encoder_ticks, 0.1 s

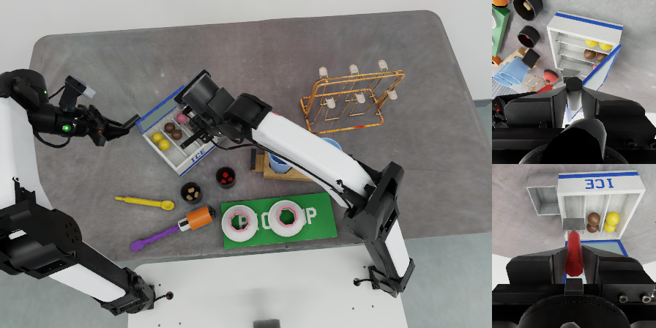R joints 50 126 123 -52 7 10, 376 112 174, 45 36 -82, -61 79 1, 17. L joints 18 106 101 -85 42 62, 365 297 196, 19 -63 -75, 72 61 -33, 17. Camera 35 33 796, 35 -2 -94, -8 -100 -1
2618,3482,3449,1451,2129,2161,17,2255,3252,3200,1082,2529,2752,17

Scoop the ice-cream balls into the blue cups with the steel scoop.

2621,3488,3453,1451,2130,2160,0,2255,3252,3200,1082,2529,2752,11
